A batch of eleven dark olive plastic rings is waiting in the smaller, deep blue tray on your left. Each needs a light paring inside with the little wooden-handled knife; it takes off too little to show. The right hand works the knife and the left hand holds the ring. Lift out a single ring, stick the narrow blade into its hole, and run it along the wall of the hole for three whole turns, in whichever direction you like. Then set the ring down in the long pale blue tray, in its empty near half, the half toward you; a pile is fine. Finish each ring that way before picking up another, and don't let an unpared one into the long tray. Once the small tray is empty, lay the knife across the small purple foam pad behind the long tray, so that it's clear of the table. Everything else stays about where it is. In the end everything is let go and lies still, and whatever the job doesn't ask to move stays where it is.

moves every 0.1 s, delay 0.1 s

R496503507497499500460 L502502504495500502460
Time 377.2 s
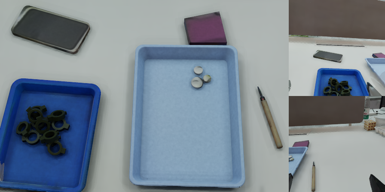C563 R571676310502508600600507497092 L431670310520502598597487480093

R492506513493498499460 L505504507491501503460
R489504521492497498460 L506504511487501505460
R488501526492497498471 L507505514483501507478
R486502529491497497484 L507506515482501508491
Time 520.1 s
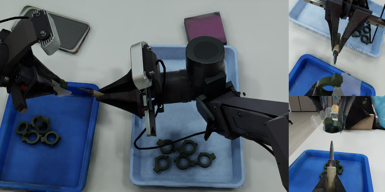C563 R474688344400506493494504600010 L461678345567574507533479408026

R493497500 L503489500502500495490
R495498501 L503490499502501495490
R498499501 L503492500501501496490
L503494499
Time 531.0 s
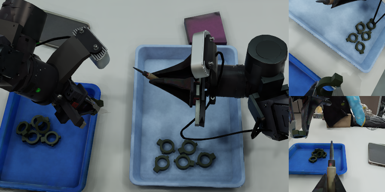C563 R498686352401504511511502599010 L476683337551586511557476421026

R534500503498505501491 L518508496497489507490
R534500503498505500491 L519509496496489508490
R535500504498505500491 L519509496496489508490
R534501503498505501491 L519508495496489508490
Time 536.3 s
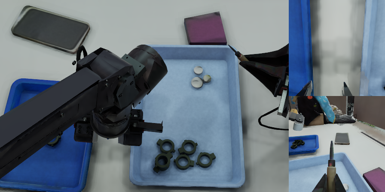C563 R536686360405502533533504594010 L477703333484598510599516498041

L464499515509489505500
L467499513508490504500
L468498513508491504500
L471498512508492504500
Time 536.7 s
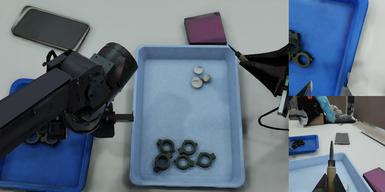C563 R536686360405502533533504594010 L464704337476596516597522512041

L474498511507492504500
L478498509506493503500
L485498506504496502500
L488497505504497502500
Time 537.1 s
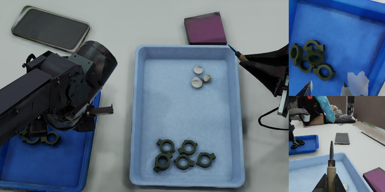C563 R536686360405502533533504594010 L455704340470593520594525522041

L489497504503497501500
L489497505503496501500
L490498504503497501500
L489498504503497502500
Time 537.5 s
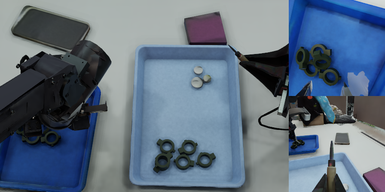C563 R536686360405502533533504594010 L452704341469593521593526525041

L490497504503497502500
L490497504503497502500
L492497503503498501500
L495497501
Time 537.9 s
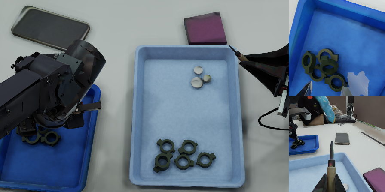C563 R536686360405502533533504594010 L449704342467592522592527528041

L497497501
L497497501
L498497501
L498497501
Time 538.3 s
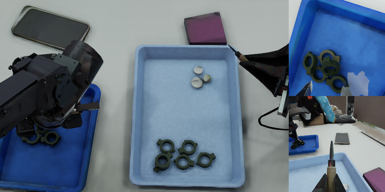C563 R536686360405502533533504594010 L449704342467591523592526529041

L498498501
hold
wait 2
L499503501500501501500
L498506501500502501500
